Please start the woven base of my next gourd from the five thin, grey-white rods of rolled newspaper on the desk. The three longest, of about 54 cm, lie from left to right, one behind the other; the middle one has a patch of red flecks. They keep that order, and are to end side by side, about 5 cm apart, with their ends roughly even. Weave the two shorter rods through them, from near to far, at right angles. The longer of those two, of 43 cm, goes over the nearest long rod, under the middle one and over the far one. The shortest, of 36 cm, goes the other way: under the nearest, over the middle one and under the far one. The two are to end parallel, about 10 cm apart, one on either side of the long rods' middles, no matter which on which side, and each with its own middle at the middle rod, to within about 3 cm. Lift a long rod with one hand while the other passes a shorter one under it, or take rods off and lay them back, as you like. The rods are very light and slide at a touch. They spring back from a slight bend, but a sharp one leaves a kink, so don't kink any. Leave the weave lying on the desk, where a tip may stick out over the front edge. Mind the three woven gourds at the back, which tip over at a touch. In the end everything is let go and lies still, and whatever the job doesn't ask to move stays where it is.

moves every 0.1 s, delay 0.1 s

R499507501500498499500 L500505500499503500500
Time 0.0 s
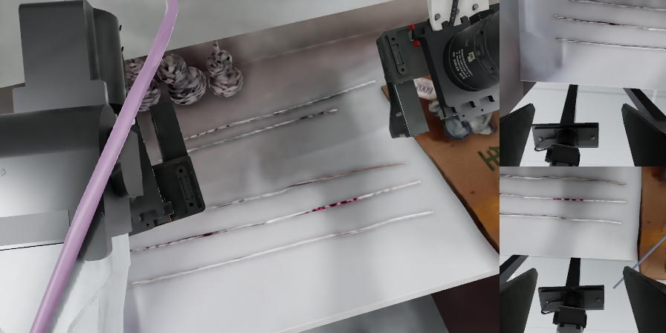C560 R549611332484588545594500533087 L471611302485588545594499533087

R497513502499495497500 L499509501498506499500
R495526503499491494493 L499518502497512499494
R491533503499486492493 L498524502496517499494
R493528500499487492500 L499521500496516500500
R494528501500486491494 L499519499497518500494
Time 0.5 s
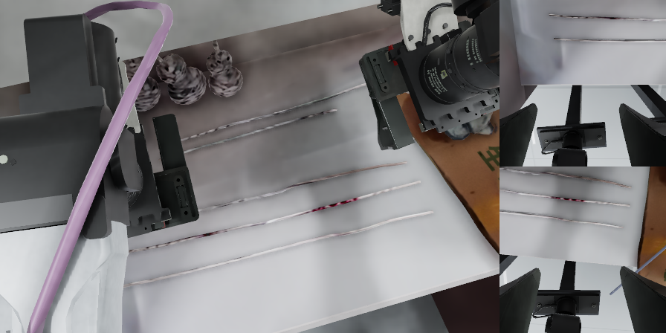C560 R547622333484590540591497542081 L470619303491591541597500522082

R494530503502485490494 L499520500497519500494
R494531502501485490500 L498520499497518500500
R494533502501484490494 L499521500497520500495
R494534504502483489494 L498523501497521500495
R494531503501484490500 L499522501497520500500
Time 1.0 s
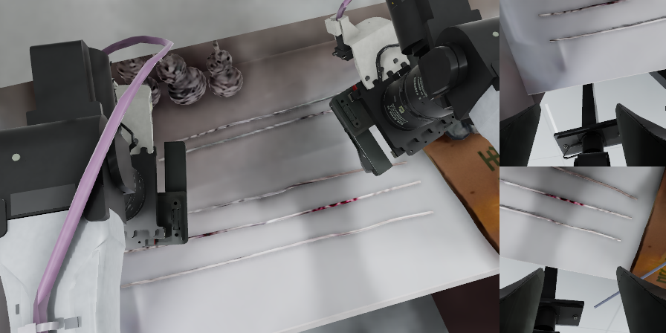C560 R543637336486592538581488558070 L469628304500593536600500501072

R493531506501483490493 L499524502496520500494
R491532512501483491494 L498526503495520500494
R490534512499483491500 L497527502495519500500
R489537513497482491493 L497527503495519501494
R487536515497482491493 L497526503496520501494
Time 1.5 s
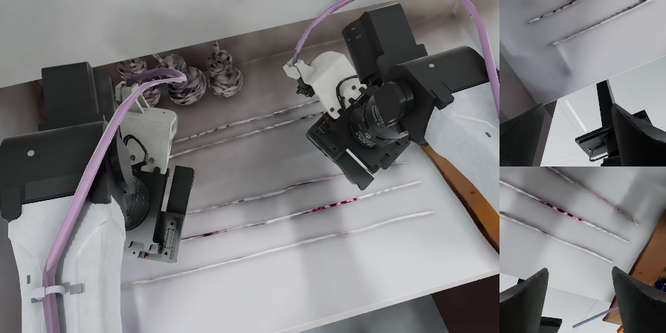C560 R539650340487592536566481573062 L469638304507595529598500478065

R486535517497482492500 L497526504496520501500
R485537517497481492494 L497525504496520501495
R485537517498481492494 L496524506496520501495
R485536516498481492500 L496523507496520502500
R484535517497480492493 L496525508495521502494
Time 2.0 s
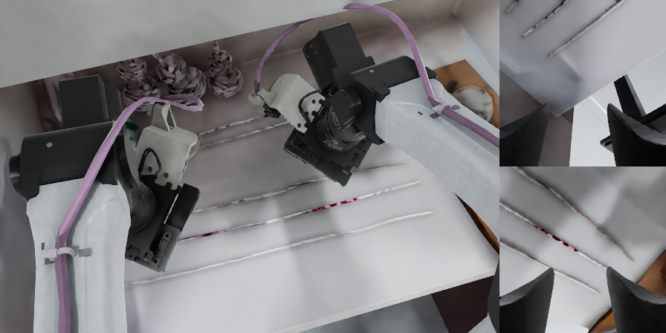C560 R532665348488594531547478585053 L468648306511597521590500456057

R483533520497478491493 L496526509495522503494
R484524519499481493500 L497522508496520502500
R479513527501479494493 L495523508496521503495
R475506534501477495493 L495526510496524504495
R472507537500474494490 L494531512495527506492
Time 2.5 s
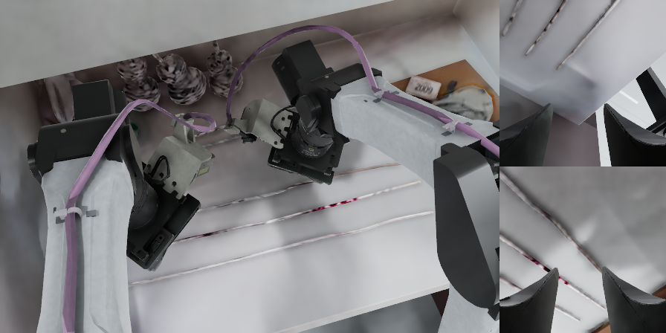C560 R526676356490597524524479595040 L465656310512598513577499436048

R472510534498472492493 L494533511494529507494
R472509534497472492491 L492532516495530508491
R472507535497472493494 L490531520496530508494
R475503533497475494493 L488528528496528508492
R478502529497479495500 L487523534498525507495
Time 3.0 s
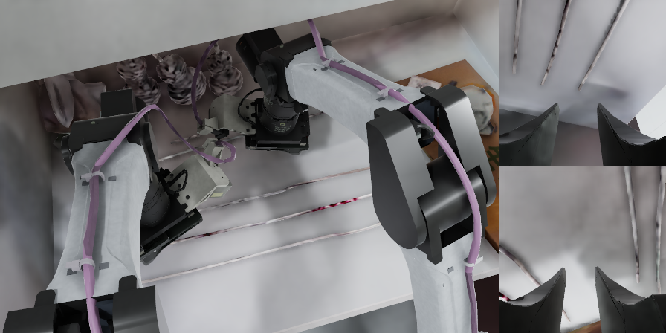C560 R517680369494599514492485599028 L463670316508600500552496414036

R480501524497482497500 L487515539500521506500
R484501517498486498500 L491507530502516505500
R486502514498488498500 L493506525502513504500
R486502511498490499500 L495507522502511504500
R486504511498491499500 L495509522502510503500
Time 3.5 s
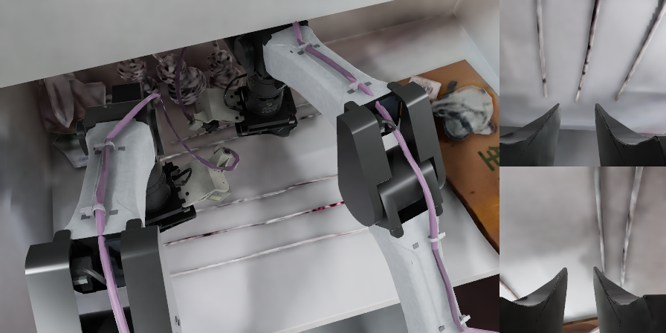C560 R513680376497600509477490597026 L459676325503600498535497406033

R488504508498492499500 L496509518501508503500
R488504507498493499500 L496506517501507503500
R489503506499493499500 L497504516501506503500
R490503504499495500500 L498502514502505502500
R492504503499495500500 L499503511502504502500
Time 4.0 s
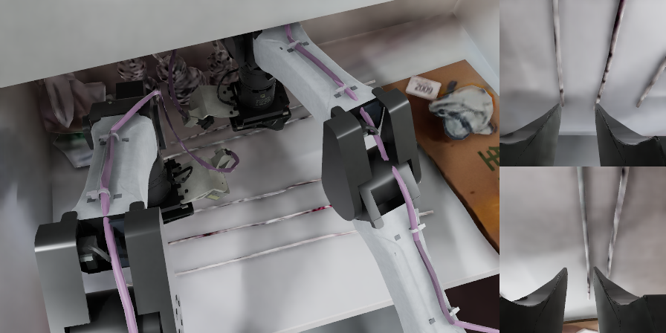C560 R511681379498600507471493596026 L457680329501600497529497404033

R492504503499495500500 L499505511502504501500
R492505503499495499500 L499507509501503501500
R493505502499496499500 L499507508500503501500
R493505500499497500500 L499504507
R494504499499497500500 L500501507502502501500
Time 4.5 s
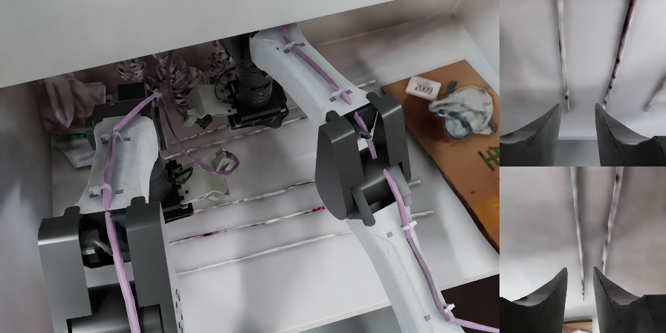C560 R510681380498600506469494595026 L457682330501600497527497404033

R494503499 L500499508502502501500
R494503499 L500499506
R494504499 L500499505
R495504499 L500499505
R497502499 L500500504
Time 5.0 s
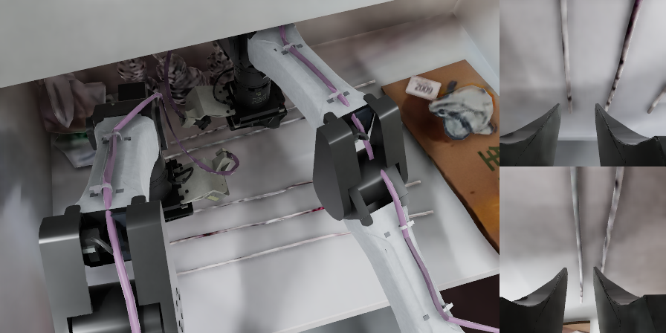C560 R509682380499600505467494594026 L457682331501600498526498404033

L500500503
hold
hold
hold
hold
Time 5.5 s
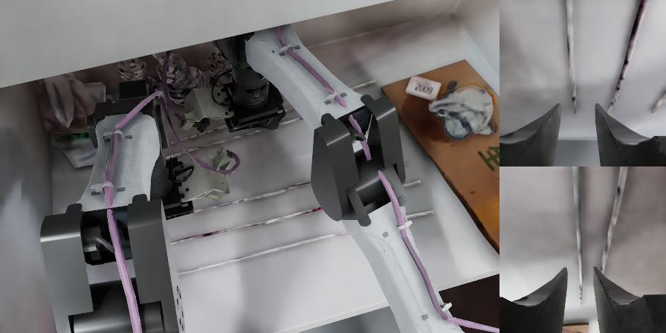C560 R509682380499600505467495594026 L457682332500600498526498403033

R500501500 L500503500
R500503500 L500505501
R501506501 L501510501
R503509500 L501513501
R503511500 L501513499
R504513498 L501511496
R505513499 L501510495
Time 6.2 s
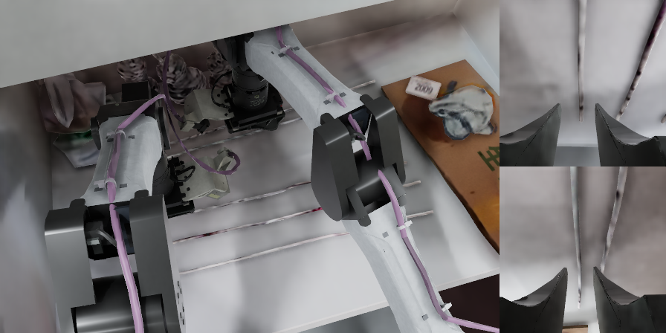C560 R508684380498600505466494594026 L457685334500600500525500403033

R506512499 L501509494
R505508500 L501509493
R505506500 L501508492
R505507500 L501507492
R505507499 L501507492
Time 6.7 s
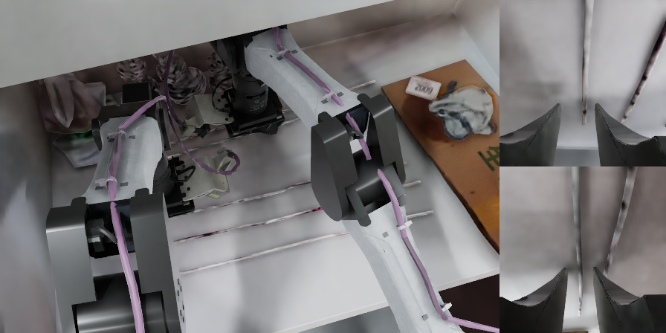C560 R508687380499600505466495594026 L457686335500600501525501403033

R505507499 L501507492
R505507499 L501506493
R505507499 L501504495
R505507499 L500502497
R505507499 L500502497
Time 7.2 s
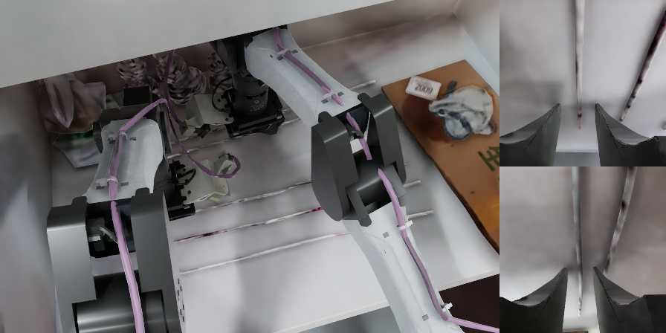C560 R508687380499600505466495594026 L457687334500600499525499403033

R505507499 L500502497
R505507499 L500502497
R504507499499501500475 L501502497499500500467
R504507499499501500475 L501502497499500500467
R505507499499501500490 L501502499500500499486
R505507498
R504507498
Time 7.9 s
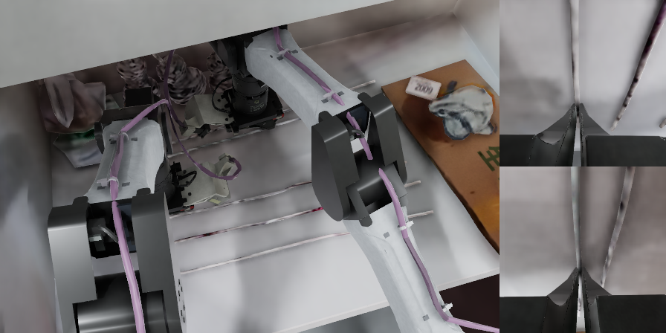C560 R508687380498600506466494594003 L457687333499600498525498403003

R504507498 L501502500
R506503497 L501500500
R507499496 L501498500
R513492494 L501496500
R519485492499503500498 L501494501
R532482491499506500498 L501494501
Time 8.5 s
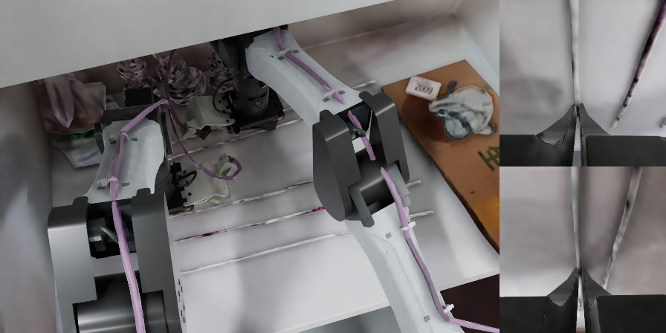C560 R509687379499600505465495594003 L457687333499600498525499403003

R542480494500509501498 L501494502
R539479498502509501498 L501494502
R540480498503510501498 L501494502
R540481496503510501498 L501494502
R544482493502511501498 L501494502
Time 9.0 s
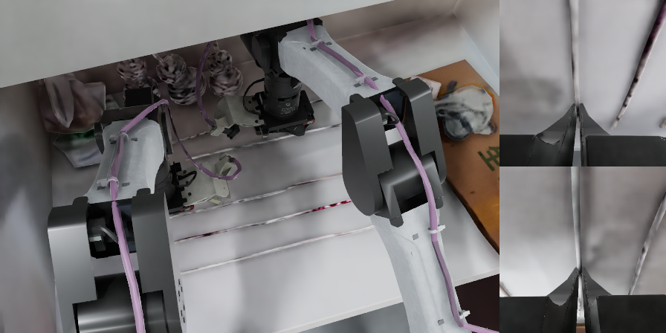C560 R525685375500600501475499597003 L457687333499600498525499403003

R533482497502509501498 L501494502
R530483490502509501498 L501494502
R528485481502510501498 L500494504
R526485479502510500498 L501495504
R521484474503512500498 L501495505
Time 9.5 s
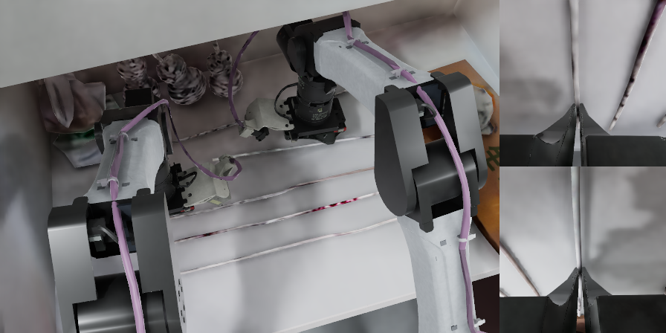C560 R537684369501600498484502599003 L457687332500600497525497403003

R515485468503512500498 L501495505
R512486460502512499498 L500495504
R508487473503510500498 L499495503
R507488473503510499498 L499496503
R505490468503510499498 L499496503
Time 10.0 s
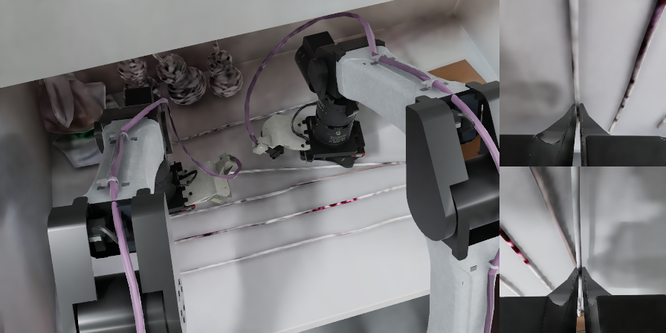C560 R542683356501600498494502600003 L458687333501600498525498403003

R505490458502510498498 L498496502
R502489470503509499498 L498497501
R502490471503509498498 L498497501
R504493471503509498498 L499497501
R504493467503509498498 L499498501
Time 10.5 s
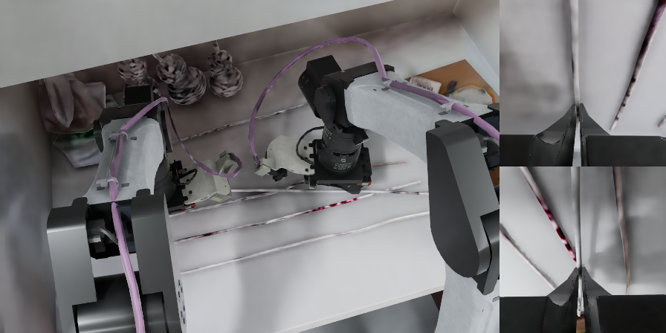C560 R543682341502600496502504600003 L458686333501600499525499403003

R504492474504508498498 L498499501
R504493479503508497498 L497498500
R504495484503507496498 L497497500
R503497486503506495498 L497496500
R504496490503505496498 L497496500500501500498
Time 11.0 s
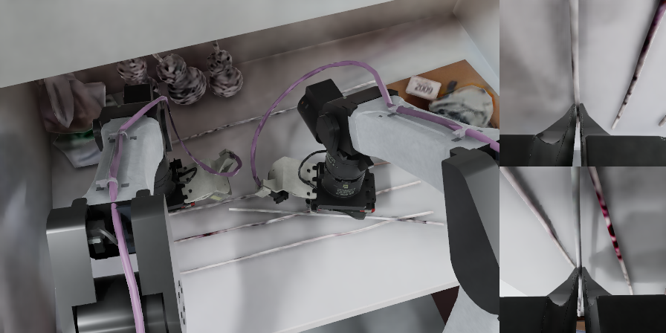C560 R543683332504600495508505600003 L458685333501600499525499403003

R504495495504504496498 L496495500500502499498
R504495499504504496498 L495494500
R503495500504503496498 L494493501500501497498
R503495500504503497498 L495495502501500495498
R503496501504502498498 L496498502502500492498
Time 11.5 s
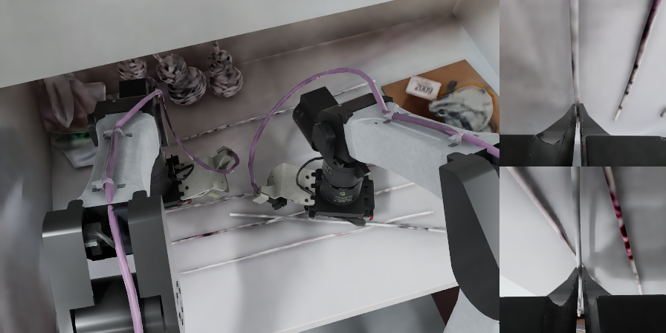C560 R544683330506600495510504599003 L456683334502600500523500403003

R503496501503502498498 L498501501501500491498
R504496500503502498498 L500502500501501490498
R503495500503502498498 L502503501501501491498
R502496500 L503505500500501492498
R500498500 L503504499500500494498
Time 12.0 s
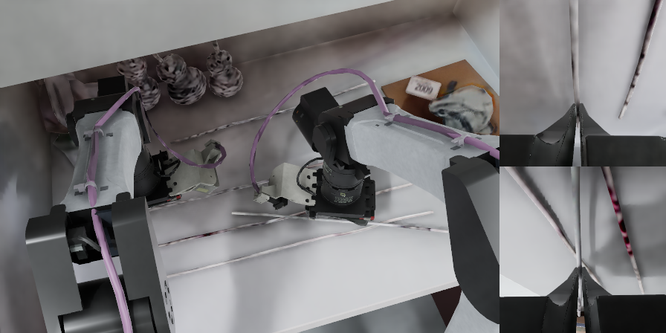C560 R544682330508600498512501599003 L455682335510599503523500403003

L502505499499500496498
L501505498499500497498
L501505498499500497498
L500505498
L500505498
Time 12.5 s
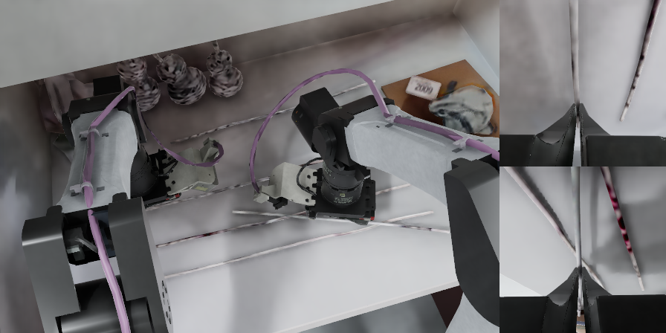C560 R544682330509600498512501599003 L455682335513599504523501403003

L501505498
L501505498
L500505498
L500505498
L500505498
L500504498
L500504498
L500504498
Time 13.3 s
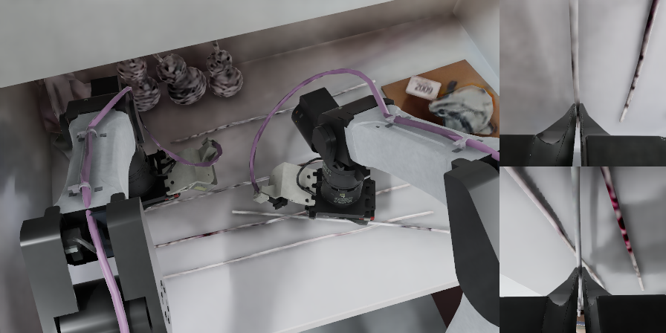C560 R544682330509600498512501599003 L455682335514599503523500403003

L500503499
L500502499
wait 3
R499500504
R498500507
R496500515
R493500524 L500501500
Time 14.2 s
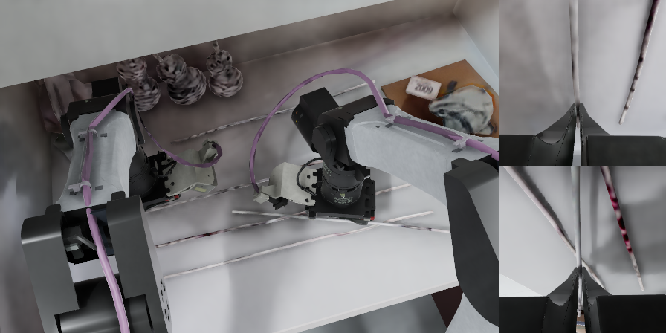C560 R544681331508600499512500599003 L456683335514599503523499403003

R491502531500500501498
R492504533
R494504531 L500502500
R495504530 L500502500
R498504524498500501498 L500503500500500501498
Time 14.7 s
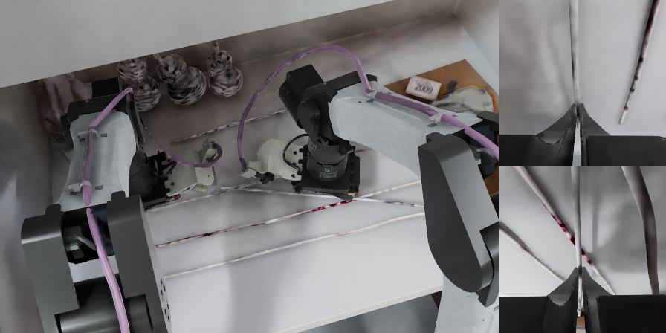C560 R538681343507600501511498599003 L456683335514599502523499403003

R500504519 L500504500499501502498
R503504511 L500505498499501503498
R503504507497501500498 L501507498499500505498
R503504504497501500498 L501507497499500506498
R503505505 L501506496498500506498
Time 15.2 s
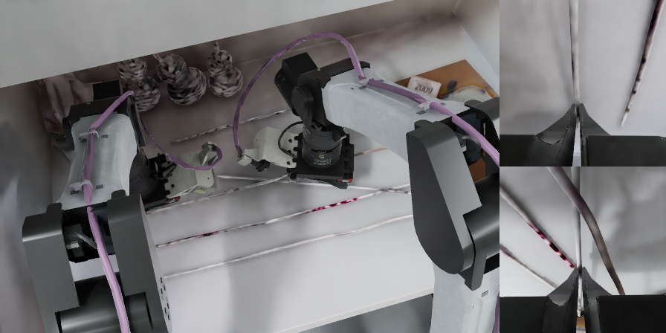C560 R538681347507600502511498599003 L455685334512599502523499403003

R503505504 L502504497498500505498
R503505504 L502503498499500504498
R503504503 L502503498499499503498
R501502502 L503503498
L503502499
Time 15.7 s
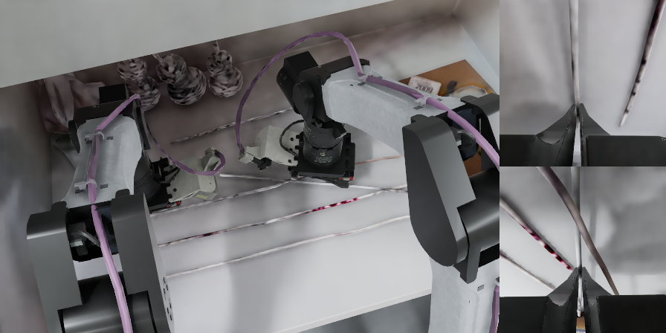C560 R539682348507600500513499599003 L454686334509600501522499402003

L503502499
L503502499
L501501499
L500501499500500501527
L500500499500500500527
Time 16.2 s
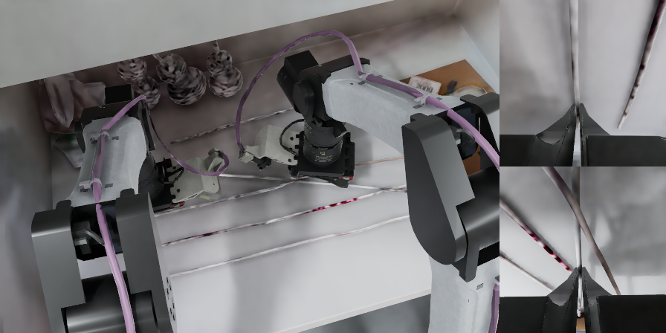C560 R538682348507600499512500599003 L455686334507600500523499403009

L501500500500500500519
L500499501
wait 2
L500494501
L500490501
L501482498
L502475495
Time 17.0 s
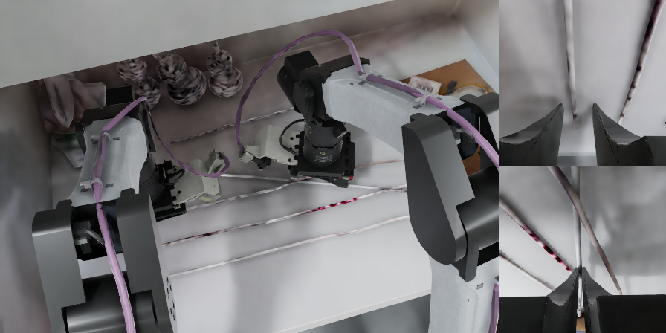C560 R538682348507600499512500599003 L456686332508600498523496403028

L505474484503501503500
L509473474504501504500
L508477475504501504500
L508484474504501504500
L507490470504501504500
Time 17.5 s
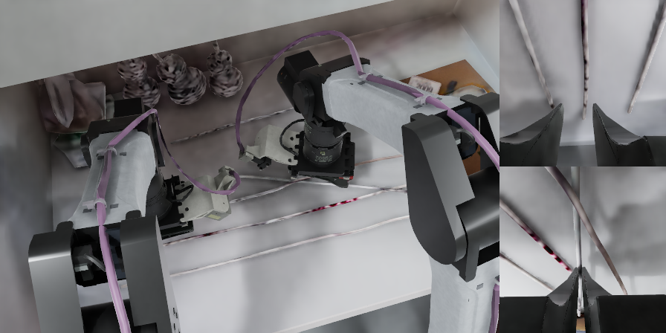C560 R538682348507600499512500599003 L459682322505600497521496402028

L508491467502501504500
L505489479503500503500
L503494486504500503500
L502499489504500503500
L503500487502500502500
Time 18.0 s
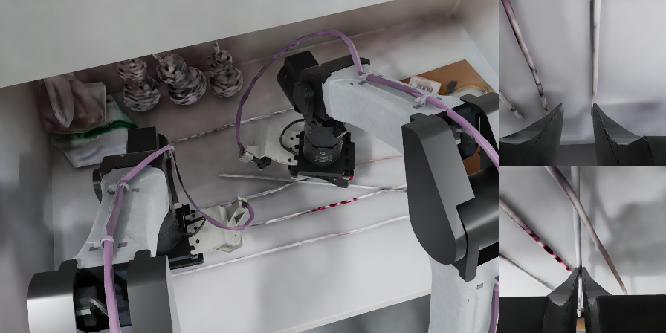C560 R538682348507600499512500599003 L463684311502600496520496402028

L502497491503500502500
L500497497504499501500
L499497501504499501500
L499499502503500501500
L499500501
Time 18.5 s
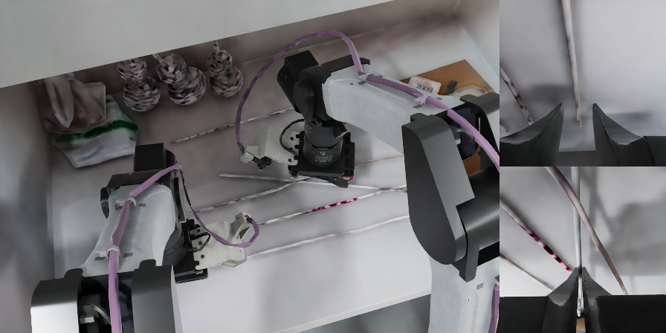C560 R538682348507600499512500599003 L463686309501600497520497402028

L499500501
L499501500
L499503500
L500503499
L501502498
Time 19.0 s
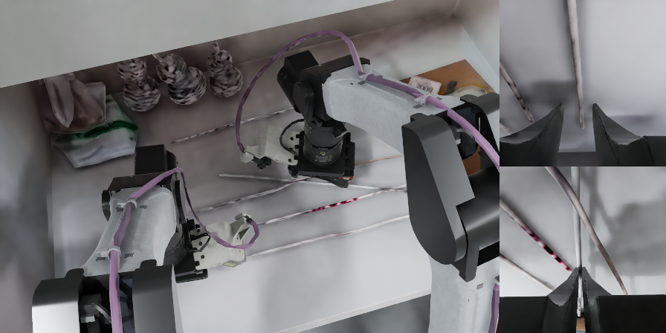C560 R538682348507600499512500599003 L463687309499600498520499402028

L501502497
L501502498
L501502498
L501502498
L501502497
L501502497
L501502497500500499472
L501502498500500499472
L501502498500500499487
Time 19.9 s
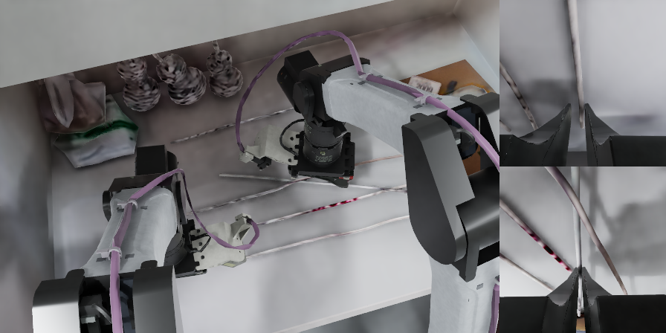C560 R538682348507600499512500599003 L463687309499600498520499402003

L501502499
L501502499
L501502499
L501499499
L501495499
L501489499501500498498
L500483499501500496498
L498482500503500493498
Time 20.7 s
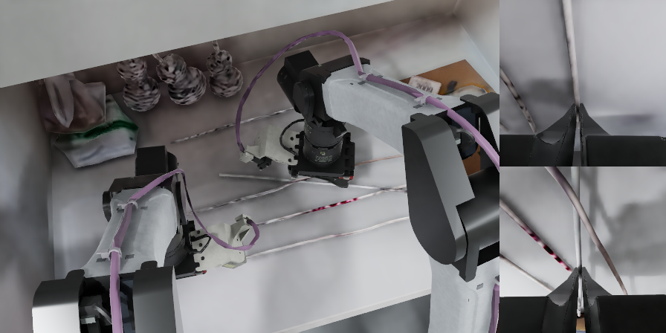C560 R538682348507600499512500599003 L463687307500600495520495402003

L497481506506500490498
L494483508508500488498
L495485508508502487498
R500500498500502500498 L497486509508503489498
R500500497500505500498 L499487509508503491498
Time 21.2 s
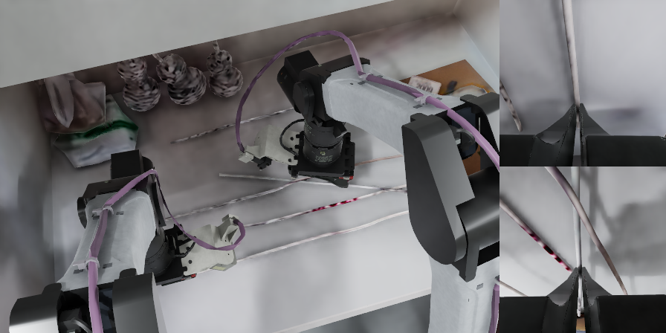C560 R538682348507600499512500599003 L461685305511599497522495403003

R499499493500512501498 L500488509507503493498
R498499489500518501498 L501489509506502495498
R497499485500523501498 L501490508505502496498
R496498483500526501498 L501490508505502497498
R494498481500528502498 L501490508505502497498
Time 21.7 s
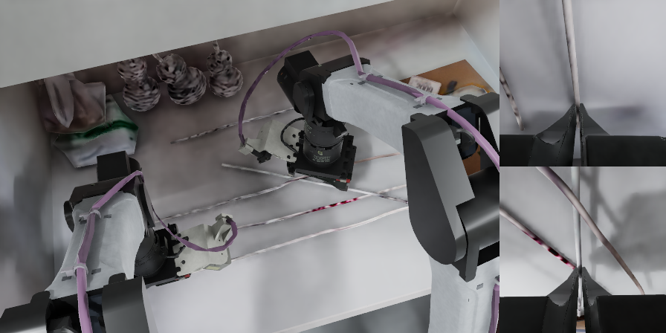C560 R538682346507600499531499595003 L461685306515599499521496402003

R493498479500529502498 L501490508504501498498
R491498478500529502498 L499491507503501499498
R490496480501529502498 L498493505
R488494482502529502498 L498496502
R487494482502529503498 L498499500
